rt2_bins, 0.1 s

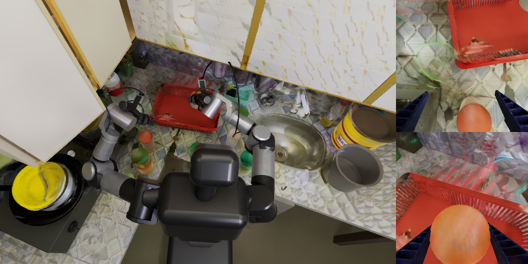R 634 55 149, 70 32 -63, 31 -94 -14, 79. L 437 326 198, 54 -12 -83, -26 -97 -2, 103. Camera -193 20 1269, 47 1 -88, 5 -100 1

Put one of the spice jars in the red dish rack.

0 135 129 133 124 120 120 159 128 128 128 128 128 128 0
